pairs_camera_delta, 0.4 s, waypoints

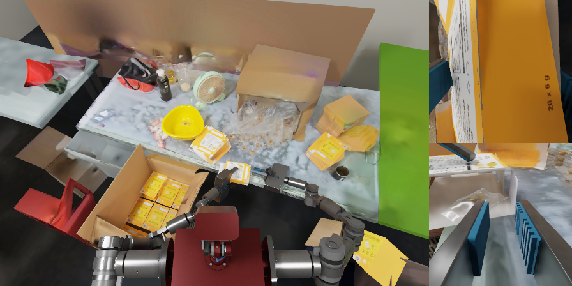R 218 152 1392, -85 -21 49, 46 -74 49, 21. L 105 174 1392, 55 -32 77, -12 88 46, 74. Camera 1264, -3 -56 -83

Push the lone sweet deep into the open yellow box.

R: position x=-10 y=+2 z=+0 rotation rx=-0.1 ry=+0.0 rz=-0.2 grip=-1 | L: position x=+0 y=+0 z=+0 rotation rx=-0.1 ry=-0.1 rz=+0.0
